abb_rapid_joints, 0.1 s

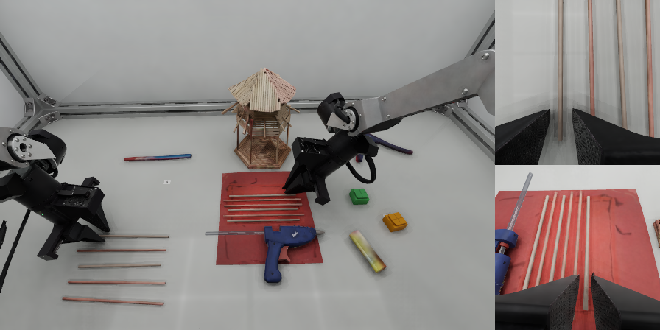R joints 13 125 78 -32 -34 -73, 383 -97 31, 0 58 -81, 100 0 0, 14. L joints 11 108 55 -40 15 103, 286 306 13, 0 -26 -97, -100 3 0, 24. Camera 37 -3 475, 69 0 -72, -1 -100 -1
T_ROB_R: MoveAbsJ [13.2,125.1,77.6,-32.3,-34.2,-72.8], vmax, fine, tool0;
T_ROB_R: g_MoveTo 13.6;
T_ROB_L: MoveAbsJ [10.9,108.2,54.9,-39.9,14.8,103.3], vmax, fine, tool0;
T_ROB_L: g_MoveTo 24.2;

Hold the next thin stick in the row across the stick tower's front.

T_ROB_R: MoveAbsJ [13.0,124.1,77.7,-33.5,-34.2,-73.1], vmax, fine, tool0;
T_ROB_R: g_MoveTo 29.7;
T_ROB_L: MoveAbsJ [10.8,108.5,55.4,-40.3,14.7,102.8], vmax, fine, tool0;
T_ROB_L: g_MoveTo 0.0;
